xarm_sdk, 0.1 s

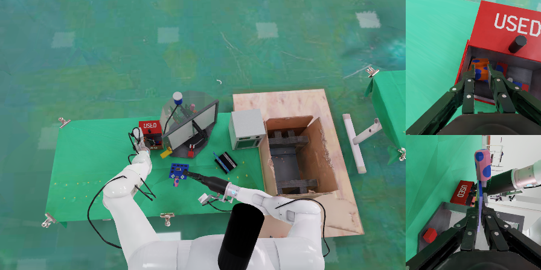R 381 147 165, 41 87 -26, 8 25 96, 4. L 606 394 57, 59 18 -79, 30 -95 0, 20. Camera 53 59 1468, 38 0 -93, -2 -100 -1
right.set_servo_cartesian([381.2, 146.5, 164.9, 105.1, 2.1, 155.3])
right.set_gripper_position(35)
left.set_servo_cartesian([605.6, 394.0, 56.6, 180.0, -38.0, 17.5])
left.set_gripper_position(173)

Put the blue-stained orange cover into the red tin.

right.set_gripper_position(0)
left.set_servo_cartesian([604.3, 392.1, 55.6, 180.0, -37.8, 17.2])
left.set_gripper_position(0)
